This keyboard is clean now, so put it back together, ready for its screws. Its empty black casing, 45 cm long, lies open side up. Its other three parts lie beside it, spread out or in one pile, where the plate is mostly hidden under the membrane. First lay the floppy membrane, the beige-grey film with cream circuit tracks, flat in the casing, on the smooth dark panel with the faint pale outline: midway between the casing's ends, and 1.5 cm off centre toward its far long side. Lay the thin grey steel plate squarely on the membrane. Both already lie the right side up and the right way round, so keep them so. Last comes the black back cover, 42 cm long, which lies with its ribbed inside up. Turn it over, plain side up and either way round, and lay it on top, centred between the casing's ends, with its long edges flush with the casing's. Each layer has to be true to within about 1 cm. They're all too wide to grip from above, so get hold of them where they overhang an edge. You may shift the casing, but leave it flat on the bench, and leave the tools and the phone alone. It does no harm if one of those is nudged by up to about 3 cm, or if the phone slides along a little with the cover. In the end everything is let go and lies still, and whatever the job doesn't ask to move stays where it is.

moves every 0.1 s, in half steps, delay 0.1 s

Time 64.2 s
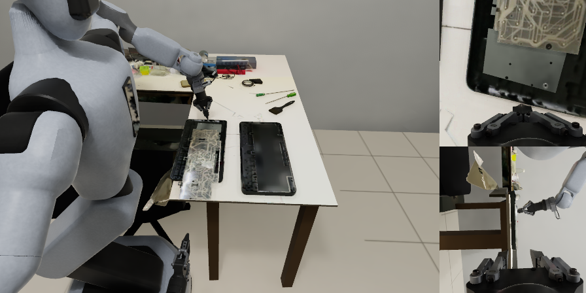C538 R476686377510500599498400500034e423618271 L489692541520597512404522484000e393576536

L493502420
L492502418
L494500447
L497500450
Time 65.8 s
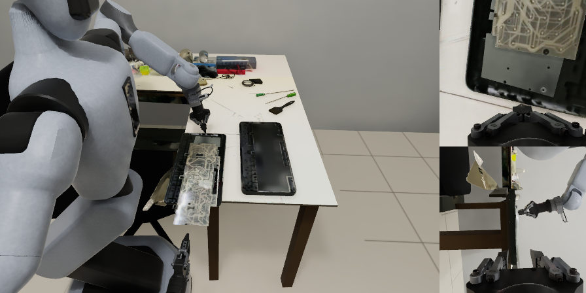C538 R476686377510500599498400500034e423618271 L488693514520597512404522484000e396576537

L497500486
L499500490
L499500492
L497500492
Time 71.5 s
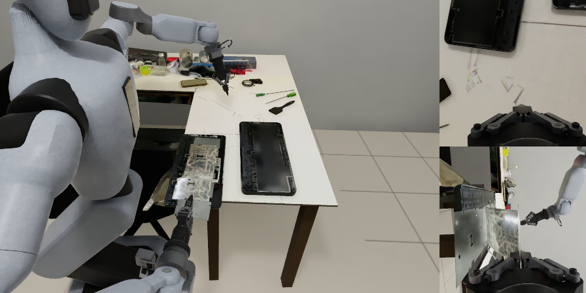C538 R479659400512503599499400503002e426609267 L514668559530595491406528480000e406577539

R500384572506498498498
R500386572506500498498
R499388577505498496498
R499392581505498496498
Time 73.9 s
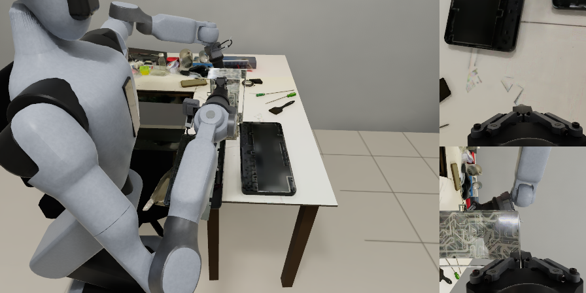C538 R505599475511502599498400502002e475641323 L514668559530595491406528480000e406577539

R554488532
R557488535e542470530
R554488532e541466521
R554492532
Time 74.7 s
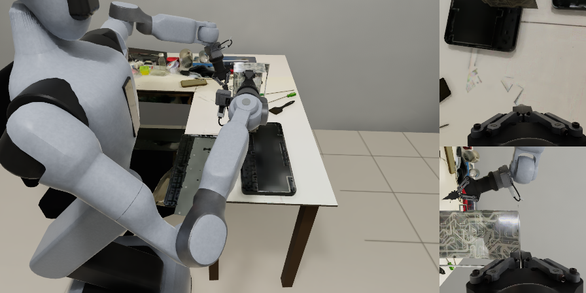C538 R527599488511501599498400501002e488632336 L514668559530595491406528480000e406577539

R552492533
R550492533502498499498
R552492535
R551490531e531454529
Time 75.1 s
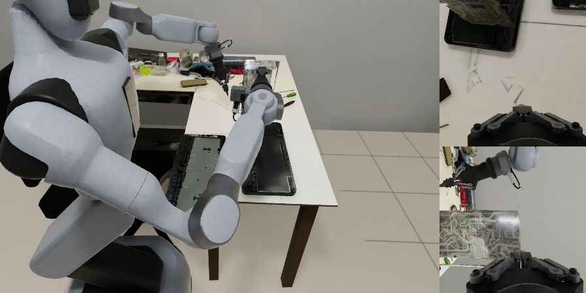C538 R538599495511501599498400502002e494625341 L514668559530595491406528480000e406577539

R528490520e527456510
R522492515
R521492516
R521488518
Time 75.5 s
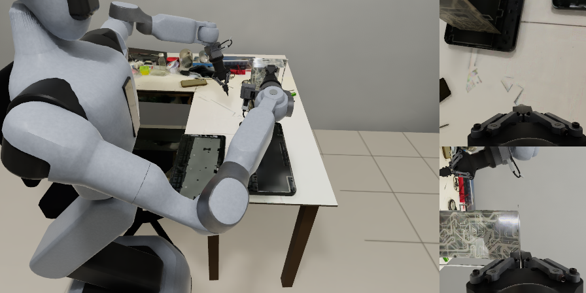C538 R545599499511501599498400502002e499619345 L514668559530595491406528480000e406577539

R516488516e517466511
R513488512e518462504
R512490511
R510492509
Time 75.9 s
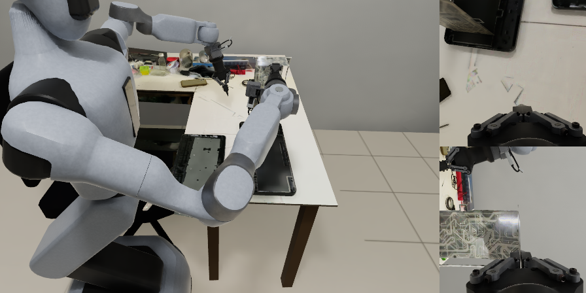C538 R549599501511501599498400501002e501614347 L514668559530595491406528480000e406577539

R504488511
R506488511e512474509
R503486509e514470504
R499490504
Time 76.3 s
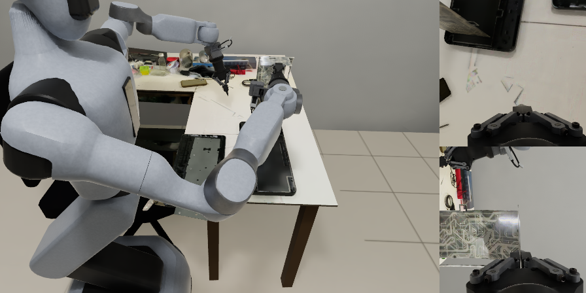C538 R551599503511501599498400501002e502611349 L514668559530595491406528480000e406577539

R497490503
R496490501
R494488502
R494488502
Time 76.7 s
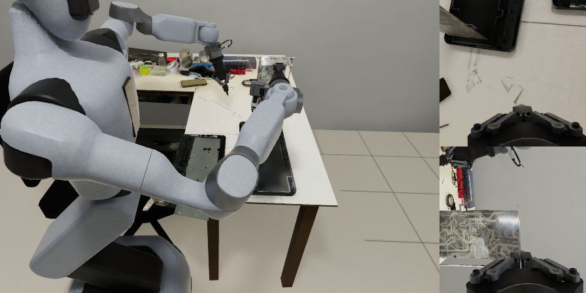C538 R551599503511501599498400502002e503609349 L514668559530595491406528480000e406577539

R496490501
R498494501
R498494501
R498496501
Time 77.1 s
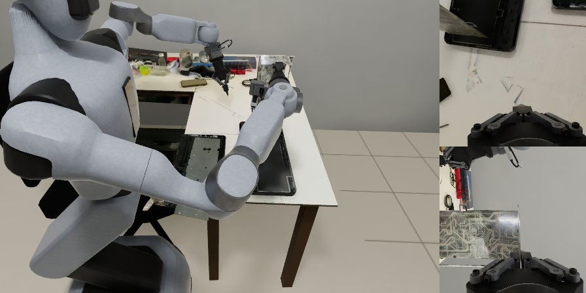C538 R551598503511501599498400501002e503609349 L514668559530595491406528480000e406577539

hold
hold
hold
hold
hold
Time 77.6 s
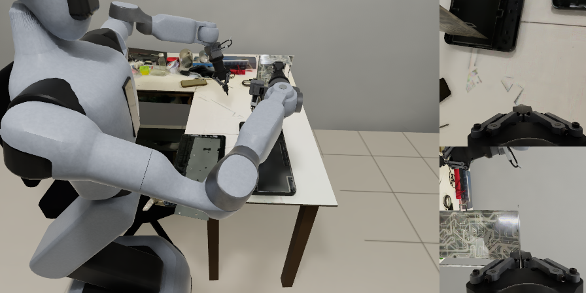C538 R551598503511500599498400501002e503609348 L514668559530595491406528480000e406577539

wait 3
R500520483
R501540466
R502548444
R496538434
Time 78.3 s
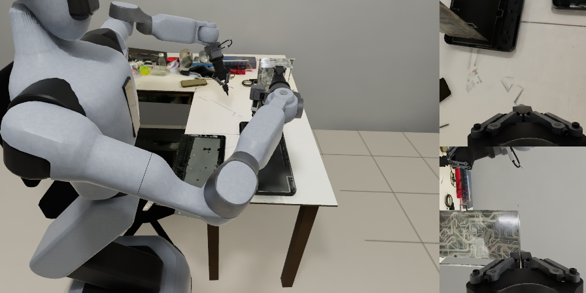C538 R551601498511500599498400500002e502611345 L514668559530595491406528480000e406577539

R494518453e499494454
R493520456e497492455
R492522446
R499522448
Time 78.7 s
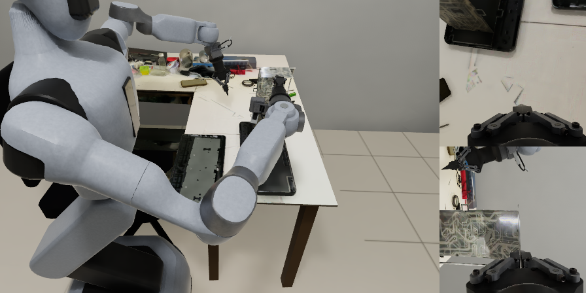C538 R551605488511500599498400500002e501612334 L514668559530595491406528480000e406577539

R497530450
R493536445
R498538446
R495542451
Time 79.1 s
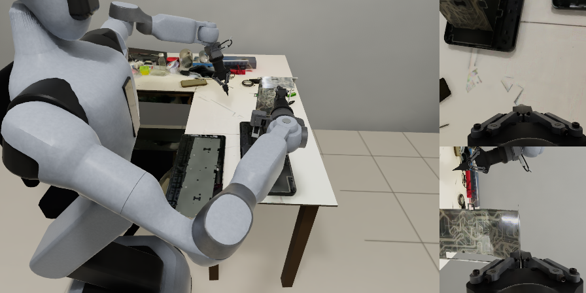C538 R551610476511500599498400500002e498613325 L514668559530595491406528480000e406577539

R493548450
R497554450
R496556453
R496556453
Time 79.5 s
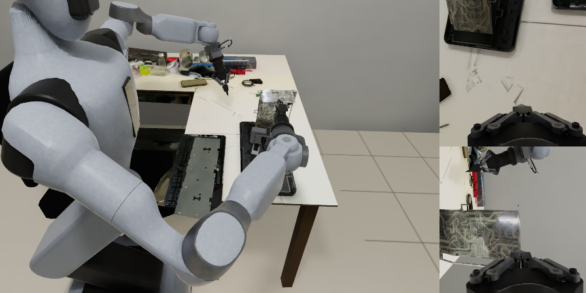C538 R550618467511500599498400500002e494615317 L514668559530595491406528480000e406577539

R497560455
R497562456
R499564454
R499564456
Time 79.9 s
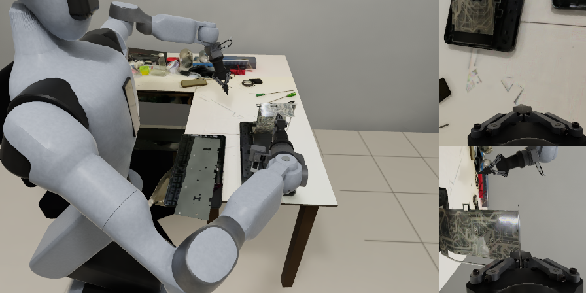C538 R549627458510499599497400499002e490618312 L514668559530595491406528480000e406577539

R501566460
R499568460e489504487
R499570462e493500487
R499572462
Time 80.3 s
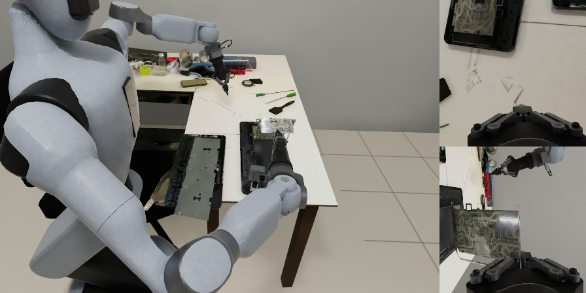C538 R549639450511499599498400499002e487620309 L514668559530595491406528480000e406577539

R499570462
R498570465
R499572466
R499572466
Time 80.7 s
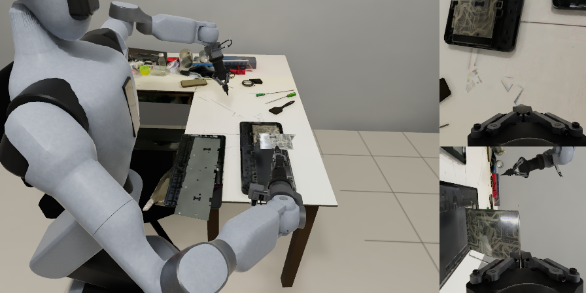C538 R549650443511499599497400499002e485622308 L514668559530595491406528480000e406577539

R499562473e504498505
R500562475e507496508
R501566472
R499552479
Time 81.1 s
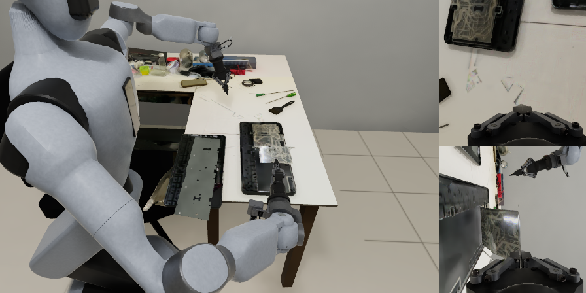C538 R549661438511499599497400499002e485623309 L514668559530595491406528480000e406577539

R498554482494500502498
R498552482
R498548482496500499498e508496510
R497544486492500501498e512488504
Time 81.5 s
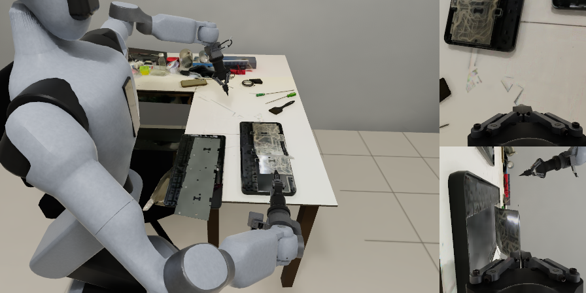C538 R549670434511501599498400501002e485624310 L514668559530595491406528480000e406577539

R499538492489498500498
R499534492489500500498
R498526494492500501498
R498520494494500500498
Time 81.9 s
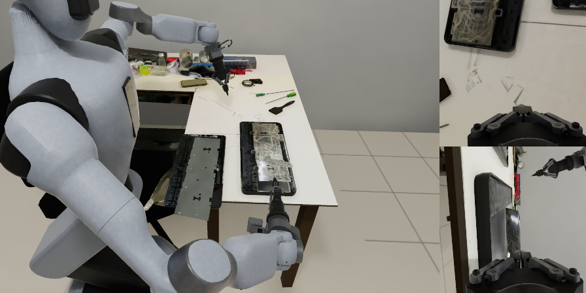C538 R549677433510506599498400507002e486623311 L514668559530595491406528480000e406577539

R498520494492500501498
R498522494492500501498e513484502
R499518496494500500498e516482503
R499520496492498501498
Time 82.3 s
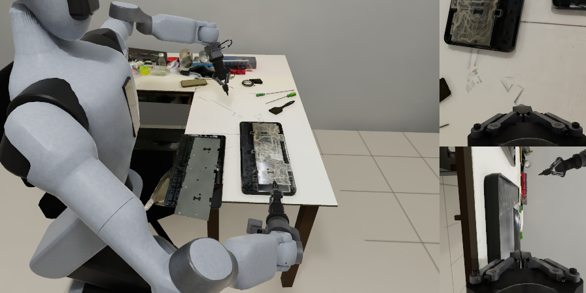C538 R549680432511511599498401511002e487621311 L514668559530595491406528480000e406577539

R499520496492498501498
R499512496
R497508499
R497506499
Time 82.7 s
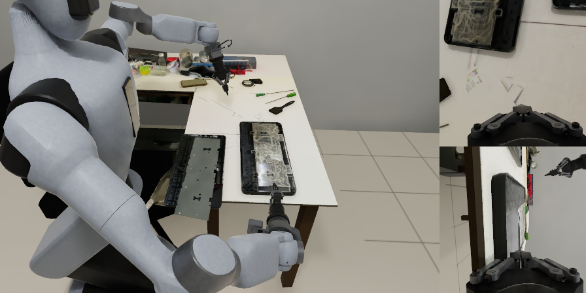C538 R549682432510514598498401514002e488620311 L514668559530595491406528480000e406577539

R497506499
R499506498
R499506498
R497504499
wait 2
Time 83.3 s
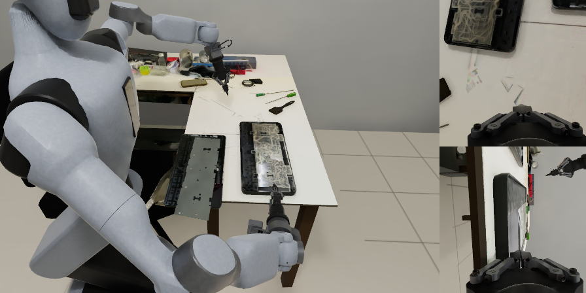C538 R549682431510514598498401515002e488620311 L514668559530595491406528480000e407577539

hold
R500498500500500500514 L515500488
R500496500500500500508 L532498476
R500494500500500500506 L543496466
R501492497 L542498464
R503492484 L539498465
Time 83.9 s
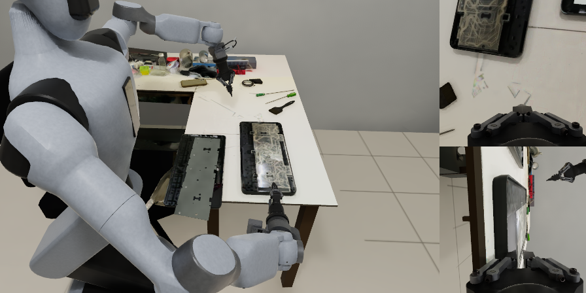C538 R548682432510515598498401515010e488619310 L519667556530595492406528480000e410577540

R503494471e504482486 L541498465
R502498457e502478480 L541498465
R501500453 L541500465
R498500439 L537500466
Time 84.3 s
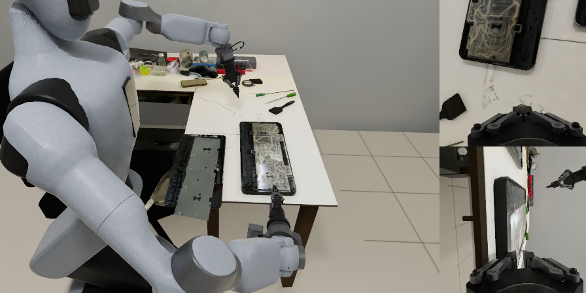C538 R548681426510515598498401515010e488617307 L527667550530595492406528480000e416576540

R496496429 L536500468
R498498446 L522502478
R478500457502502499510 L521502480
R456500458506502500510 L524502479
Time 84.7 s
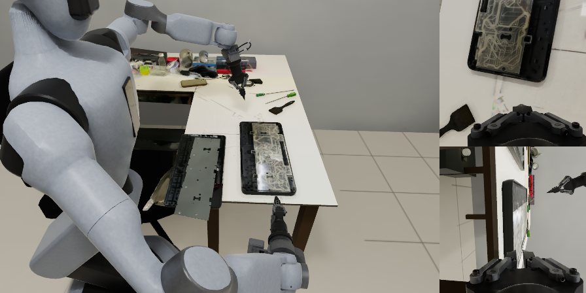C538 R547681414510514598498401515011e485614301 L533666545530595492406528480000e422575540

R452506455504502501508e479484463 L526502476
R445508464504502501500e480484467 L522502479
R439502471 L521502482
R433504466505502502500 L526502478
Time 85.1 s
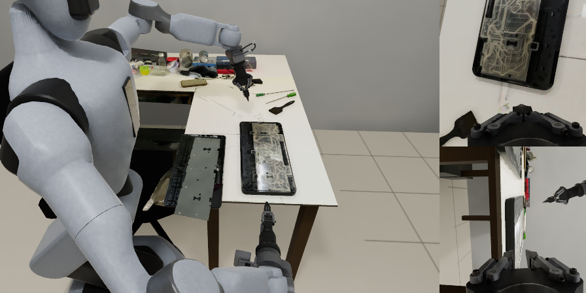C538 R537682406512511599497401512020e480612294 L538666541530595492406528480000e426574540

R455504480 L516502486
R453504481504500501500 L514502486
R445500475506502498500 L520502484
R432510464504502501500 L526502478
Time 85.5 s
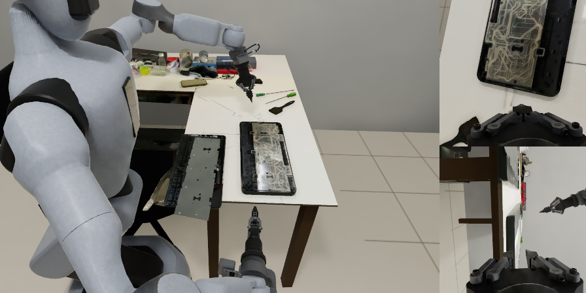C538 R527682401512508599497400509020e475611288 L541665538530595492406528480000e429574539

R452506479 L516502486
R457502479504502501500 L514502486
R446502474506504500500 L520502484
R430510465505502502500 L526500478
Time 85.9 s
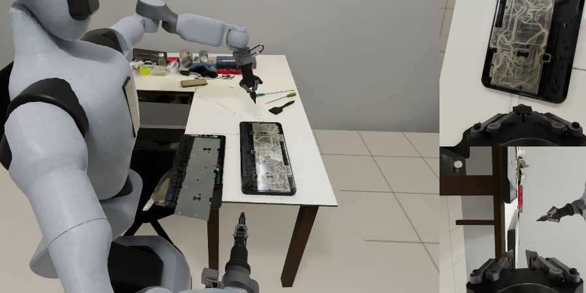C538 R517683396513505599497400506020e469610283 L545665535530595492406528480000e433573539

R454506478 L518500485
R457504481503502501500 L518500485
R444502479506502498500 L523500481
R432508475 L528500477
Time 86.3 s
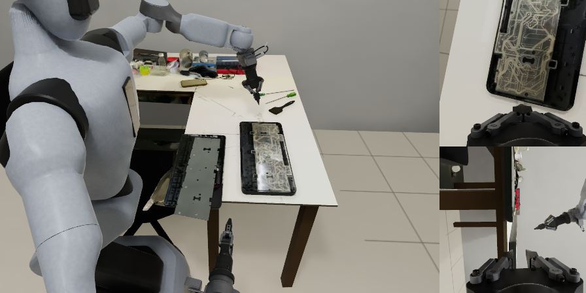C538 R506684391514502599497400503020e464610279 L549665532530595492406528480000e437573538

R431508486503502501500e459506480 L530500477
R430504495e460506482 L533500474
R449502499 L524500479
R457502504 L511500490
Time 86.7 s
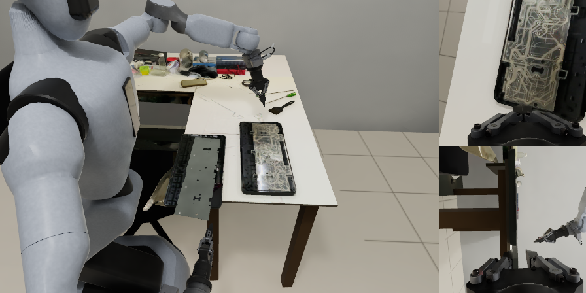C538 R492686388515501599497400501020e457611276 L555665528530595492406528481000e442572537

R455502510
R448504510
R470502506
R479502505
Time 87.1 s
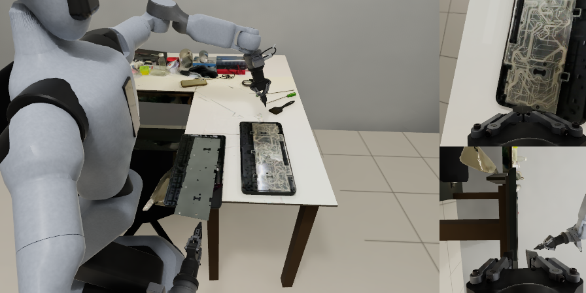C538 R484686390515501599497400501020e454611275 L555665527530595492406528480000e443572536

R479502505
R476502504
R482502502
R485502501
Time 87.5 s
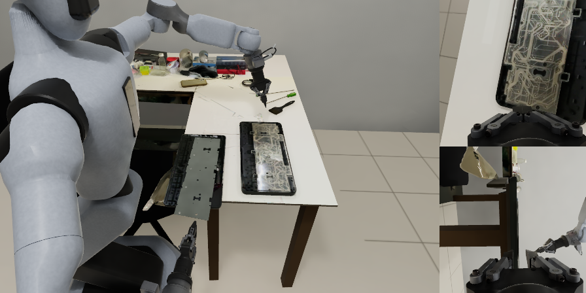C538 R480686391515501599497400501020e453611275 L555665527530595492406528480000e443572536

R485502501
R485502501
R488502502
R488502502
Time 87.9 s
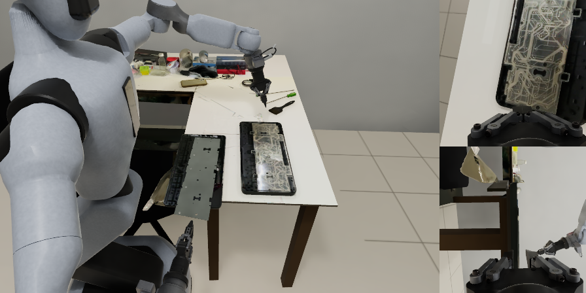C538 R478686391515501599497400501020e453611274 L555665527530595492406528480000e443572536

R492502501
R496502499
hold
hold
